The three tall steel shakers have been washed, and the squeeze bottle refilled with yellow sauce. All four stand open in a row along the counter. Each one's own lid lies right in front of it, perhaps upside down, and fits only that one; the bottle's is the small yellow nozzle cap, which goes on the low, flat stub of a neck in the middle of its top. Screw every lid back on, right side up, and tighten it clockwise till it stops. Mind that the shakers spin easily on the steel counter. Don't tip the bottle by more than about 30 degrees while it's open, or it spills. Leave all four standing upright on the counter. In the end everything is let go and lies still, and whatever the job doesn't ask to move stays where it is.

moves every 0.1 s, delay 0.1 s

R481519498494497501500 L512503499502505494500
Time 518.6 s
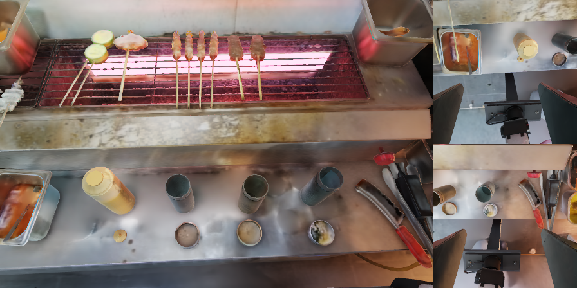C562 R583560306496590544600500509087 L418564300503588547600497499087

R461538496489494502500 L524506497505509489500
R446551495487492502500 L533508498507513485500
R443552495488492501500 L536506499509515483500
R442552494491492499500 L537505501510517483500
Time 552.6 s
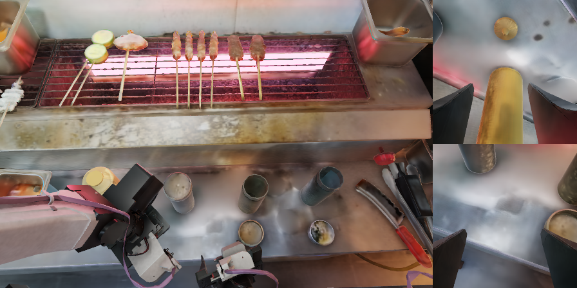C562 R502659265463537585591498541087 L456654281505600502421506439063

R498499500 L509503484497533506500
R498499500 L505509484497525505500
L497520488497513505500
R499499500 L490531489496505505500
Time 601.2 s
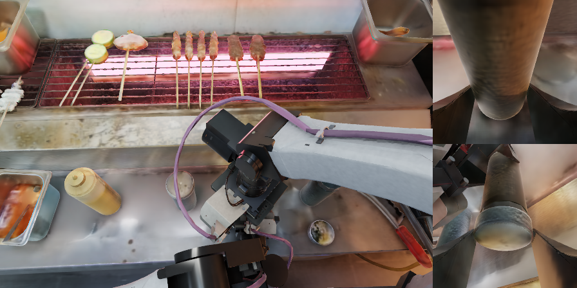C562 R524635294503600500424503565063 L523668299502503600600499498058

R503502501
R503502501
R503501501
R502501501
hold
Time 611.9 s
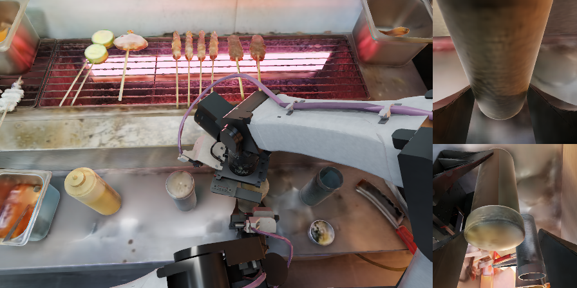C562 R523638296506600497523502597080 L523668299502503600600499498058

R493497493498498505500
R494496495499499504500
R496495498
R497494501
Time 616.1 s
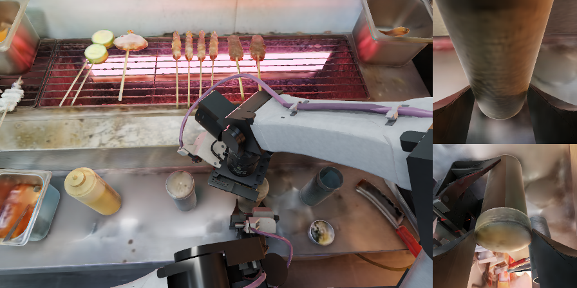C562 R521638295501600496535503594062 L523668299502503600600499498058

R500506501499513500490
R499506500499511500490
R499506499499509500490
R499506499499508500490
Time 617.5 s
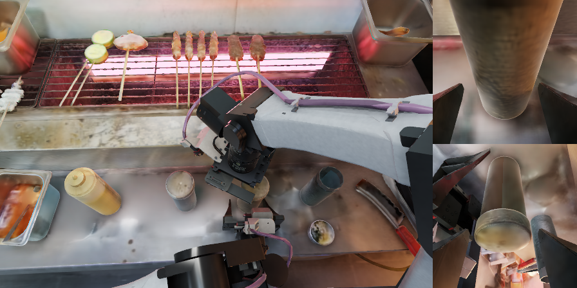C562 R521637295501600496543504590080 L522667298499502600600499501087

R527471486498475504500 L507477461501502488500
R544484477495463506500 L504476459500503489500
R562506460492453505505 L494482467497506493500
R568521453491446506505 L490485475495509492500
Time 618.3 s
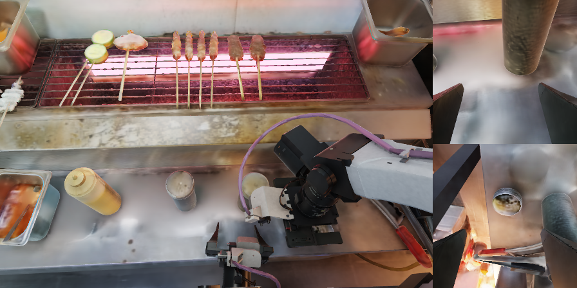C562 R558643272501599484480516597087 L511663281511511599599502489087

R550529487509472493500 L488500488485517502500
R544525498511483490500 L491498490484517503500
R522522506508491494500 L493497492485516503500
R507522503501495497500 L493496494486514503500
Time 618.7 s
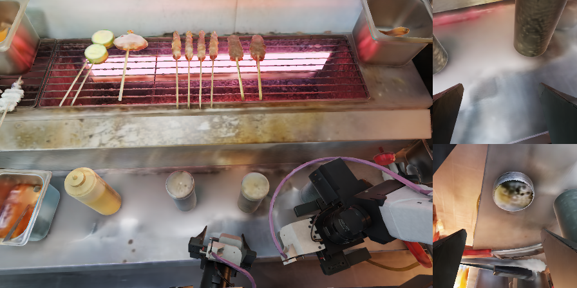C562 R570653272505600498466503594087 L506663278524525594597501475087

R501517500499496498500 L497495496491510501500
R500510501500496499500 L500493498494507499500
R500504501501496499500 L502495499497504499500
R502502497500496499500 L501496500498503500500
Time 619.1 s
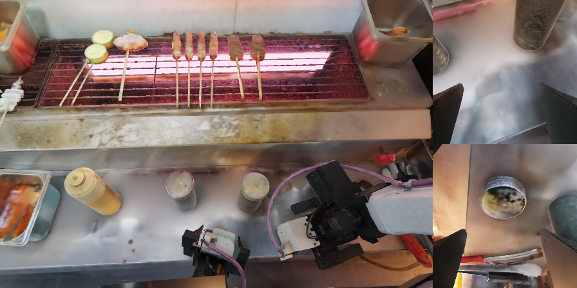C562 R569658274505600499466503594087 L504662277529531591595499469087

R502500496500496499500 L501496499498503500500
R502500496499496498500 L501496499498503500500
R502500495499496498500 L501496499499503500500
R502500495499496498500 L501496499
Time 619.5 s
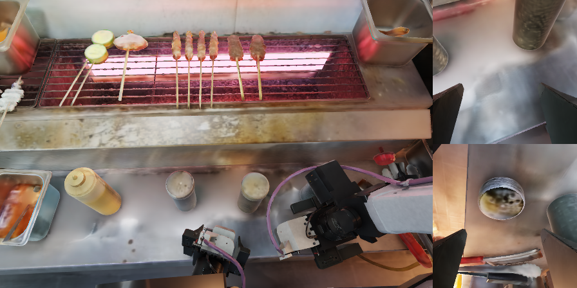C562 R569658275504600499466502594087 L505662277530531590595499469087

R503500496500496499500 L500497500
R503500496500496499500
R502499498500497499500
R500498502
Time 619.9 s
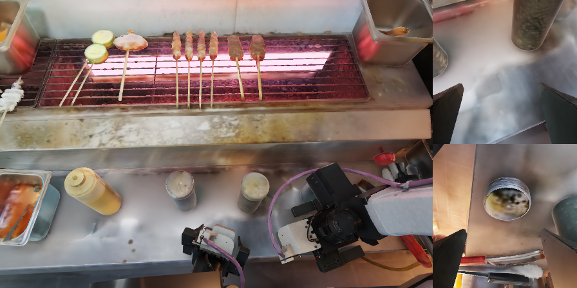C562 R570659273505600498464504593087 L505661277532532589594499467087

R500498502
R499499502
hold
hold
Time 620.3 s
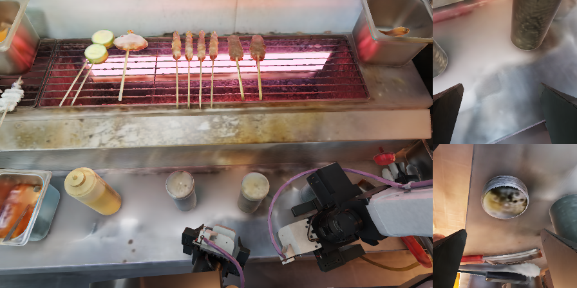C562 R570658274506600499464503593087 L505661277532532589594499467087

hold
R500508497
R500515495498500499500
R502523494496500498500
R503526495496501498500
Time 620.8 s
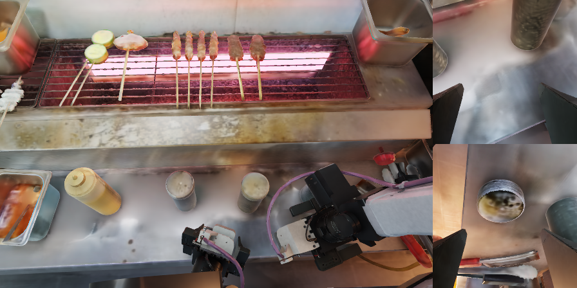C562 R569663274505600500463502593087 L505661277532532589594499467087

R503524497497501499500
R503522497
R502517497
R501512498499501500500
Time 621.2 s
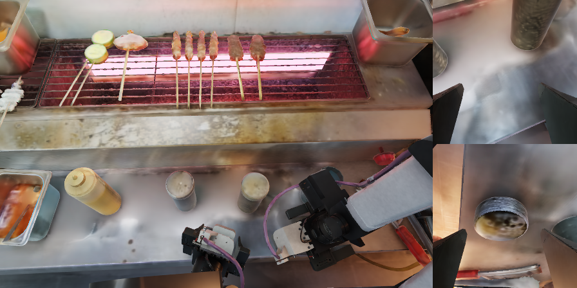C562 R569669274506600499462504593087 L505661277532532589594499467087

R501507500
R501504498
R502504496
R502504496
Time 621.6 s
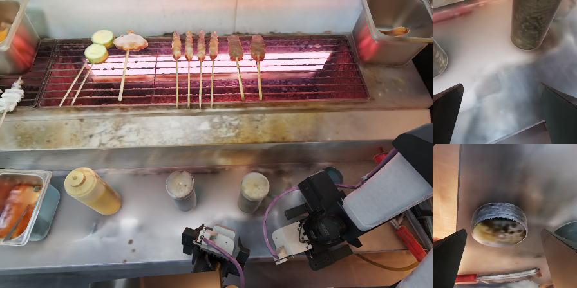C562 R569670275505600500462502593087 L505661277532532589594499467087

R503504496
R502502497
R501501498
hold
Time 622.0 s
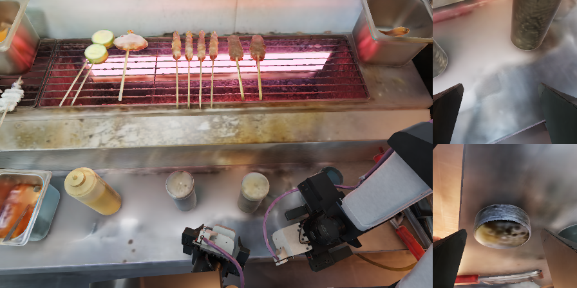C562 R569670274506600499462503593087 L505661277532532589594499467087

hold
hold
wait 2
R500500500500500500483 L502506495504502507500
R500500500500500500483 L504511491508505514500
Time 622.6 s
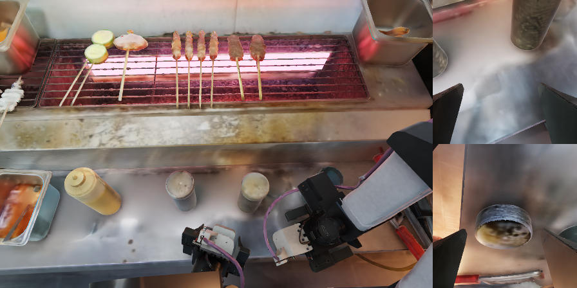C562 R570670274506600499463503593080 L505661277532531589594499467087

R500500500500500500470 L509513488511506517500
R500500500500500500479 L510514485513507519500
R498497504502500501488 L511511485514505515500
R496494508504500502488 L511509486515502511500
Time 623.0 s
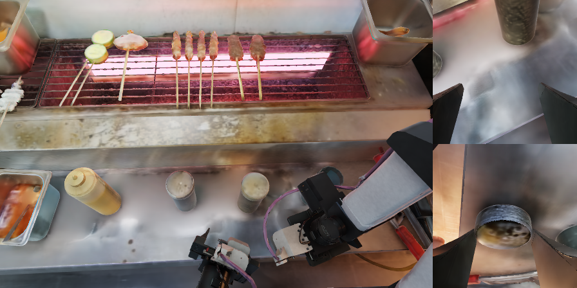C562 R570670274506600499463503593062 L510663273535524591591516461087

R495487510505500502488 L512509488514498504500
R494479512506500503490 L512509491513495499500
R493467511506504503490 L515511495510492493500
R493459509505507504490 L517513497507491490500
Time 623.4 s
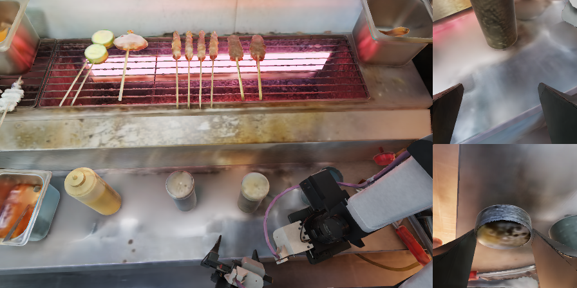C562 R569665275505600501463501593062 L517664271532512594593513466087

R492449510502514503490 L525515503504494490500
R491442512498521503490 L533517507502497492500
R488433523498511503490 L545514516502504498500
R487428529498498503490 L555509525502509501500
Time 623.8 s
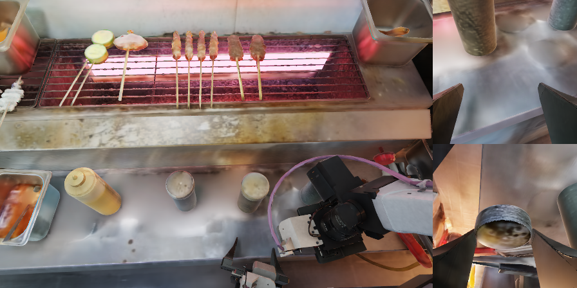C562 R570644273508599489477513596062 L532665274529503596596495471087

R488431538500483503490 L563503529503518504500
R489435547503473505490 L570499527503525504500
R491448561508468505490 L567497526504530504500
R494458571512465505490 L562498525505533504500
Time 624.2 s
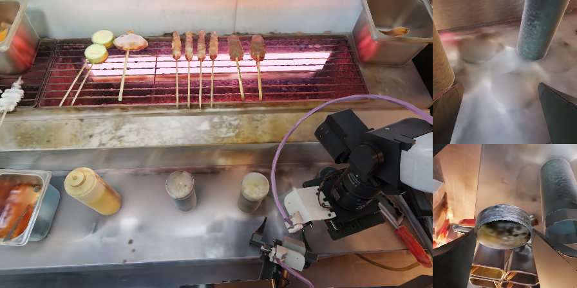C562 R568627284507599489461513591062 L549661286541500591591492459087

R497479562511471502490 L548506522505527506500
R500494549509477500490 L537513517504521507500
R501504525505488499490 L519523504502512507500
R500505509503497499490 L504529496500505506500
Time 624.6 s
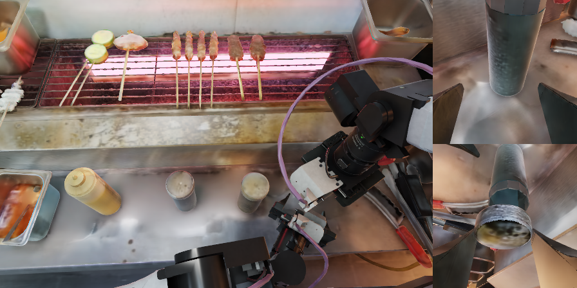C562 R568625299506600498442505581062 L560659295555497583583495445087

R500501503 L499528493499503506500
L499523494500502505500
L502515495500503503500
L502514495500503503500
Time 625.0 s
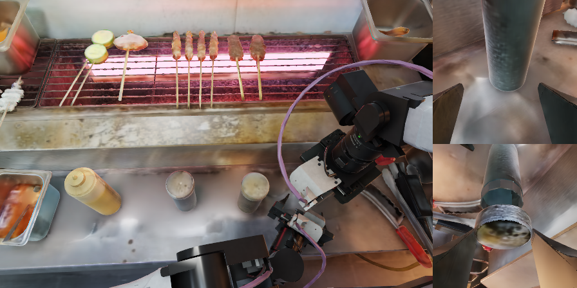C562 R568626300505600499441504581062 L559662295556499583583497444087

L502514495500503503500
L502514495500503503500
L502512496500502502500
L502507496
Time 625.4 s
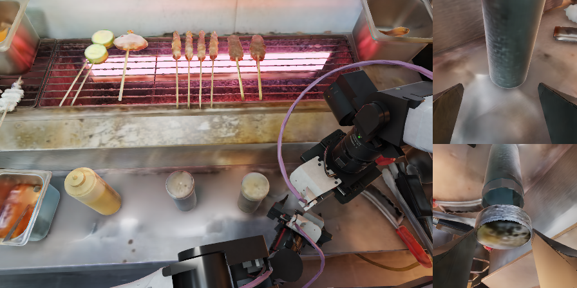C562 R568626300506600499442504581062 L559665295556500583583499444087

L503502497
L503500497
L503500497
L502500498
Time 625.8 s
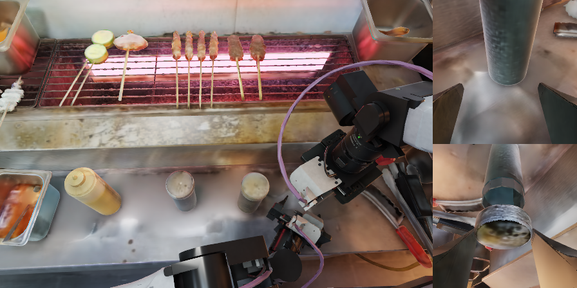C562 R568626300507600499442504581062 L559665295557500582582499443087

hold
hold
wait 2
L514500512502501498500
L528500523503501497500
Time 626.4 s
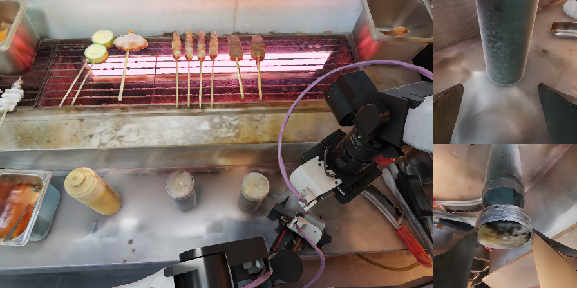C562 R568626300507600499442504581062 L561666295557499582582498443087

L527503530503501497500
L517504534503500498500
L504505527502498500500
L497507517500498502500
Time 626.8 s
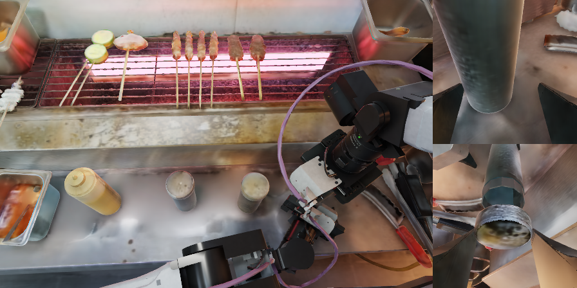C562 R568626300507600500442504581062 L570667302558496581581498442087

R500501499 L495504508
R500502498 L496500505
R501506497 L496500504
R501510496 L496500505
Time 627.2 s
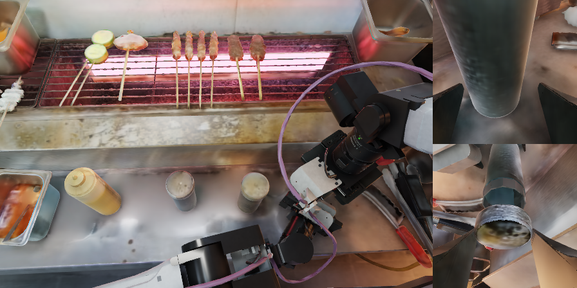C562 R568627299506600500442503581062 L569668303558497581582499442087

R501511497501500501490 L496500505500499500492
R501511498 L496500505500499500492
R500508500501499501490 L496500505500499500482
R499507501501499501490 L496500504500499500487
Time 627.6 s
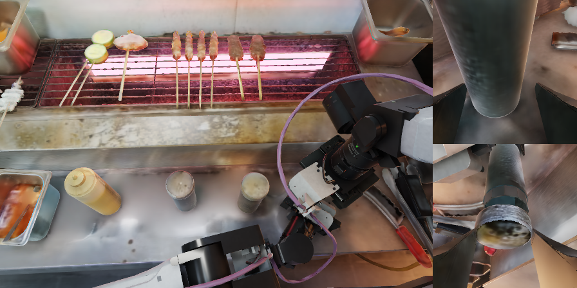C562 R568630299506600502442502582062 L569668303558497581581499442074

R499505502 L496500504500499500471
R498503502501499501490 L497500503500499500478
R499502501 L497501501500500501487
R499502500 L498501501500500500488
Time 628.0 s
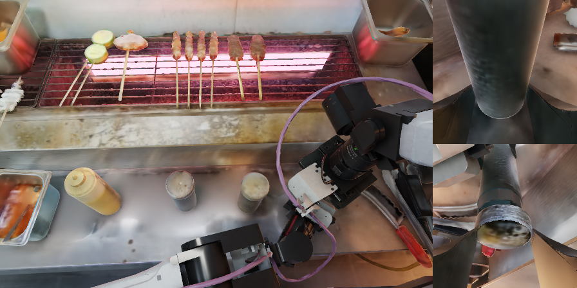C562 R568631300505600504442500582062 L569668304558496582582499442057

L498501501500500501488
L498501501
L498501501
L498500501
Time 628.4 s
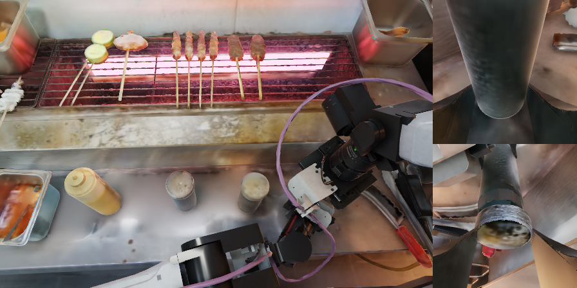C562 R568631299505600504442500582062 L569668304558496581581499442057

L498500501
hold
hold
hold
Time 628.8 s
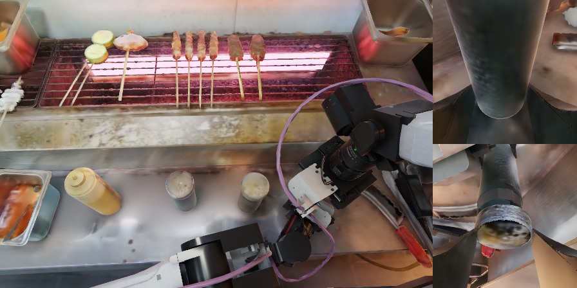C562 R568631300505600504441500581062 L569668303558496581581499441057

R501504500499500499490
R503506500498500498490
R503510498496500498490
R502514496495500498490
